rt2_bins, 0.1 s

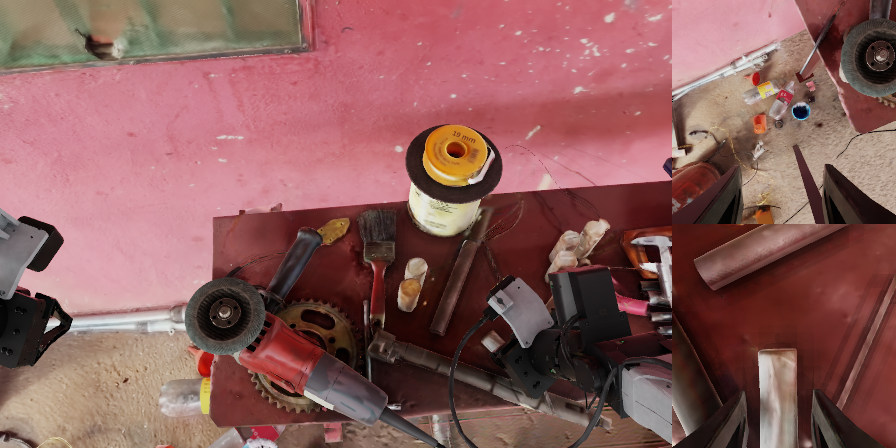R 265 -238 37, 37 28 -89, 58 -81 -1, 39. L 282 303 243, 36 -18 -92, -41 -91 1, 48. Camera 25 1 844, 49 -2 -87, -8 -100 -2

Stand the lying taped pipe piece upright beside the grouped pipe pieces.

0 128 128 128 128 128 128 157 128 128 128 128 128 128 132
